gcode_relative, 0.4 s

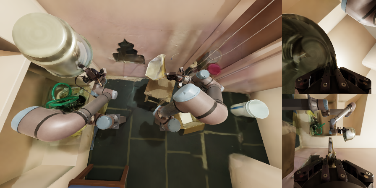R 461 -231 418, 23 97 0, 1 0 100, 23. L 340 339 725, -11 -6 99, -68 -72 -12, 7. Camera 71 -22 1146, 25 2 -97, 4 -100 -1

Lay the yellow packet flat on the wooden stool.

T1 G91 G1 X-43.0 Y-75.8 Z-83.0 A0.0 B0.0 C4.4 S0.0
T2 G91 G1 X0.0 Y0.0 Z0.0 A0.0 B0.0 C0.0 S0.0
